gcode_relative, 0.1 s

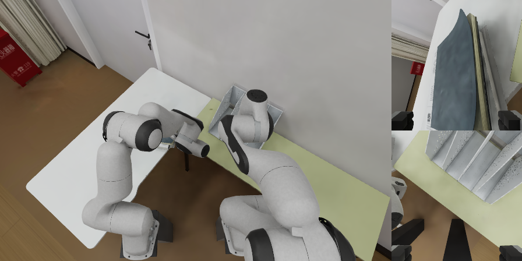R 331 -253 382, -1 2 -100, -1 -100 -2, 78. L 476 85 91, 57 63 -54, -13 -58 -81, 78. Camera -109 -48 1244, 48 0 -88, -3 -100 -2

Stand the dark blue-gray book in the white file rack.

T1 G91 G1 X0.0 Y0.0 Z0.0 A0.0 B0.0 C0.0 S78.0
T2 G91 G1 X4.4 Y5.0 Z-5.2
